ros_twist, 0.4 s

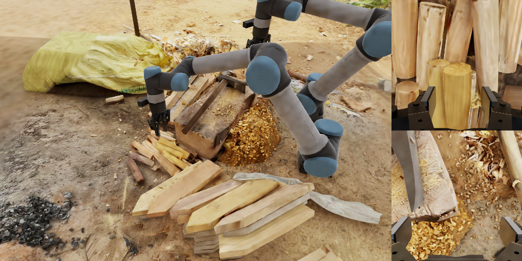R 331 -188 325, 2 -1 -100, -66 -75 -1, 85. L 719 222 102, -13 21 -97, -37 -92 -15, 46. Camera 345 1185 1012, 16 -73 -67, -98 -21 0

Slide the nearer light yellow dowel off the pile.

right_twist: {linear: {x: 0.000, y: 0.000, z: 0.000}, angular: {x: 0.00, y: 0.00, z: 0.00}}
right_gripper: {position: 0.085}
left_twist: {linear: {x: -0.007, y: 0.013, z: -0.065}, angular: {x: 0.00, y: 0.00, z: 0.02}}
left_gripper: {position: 0.046}
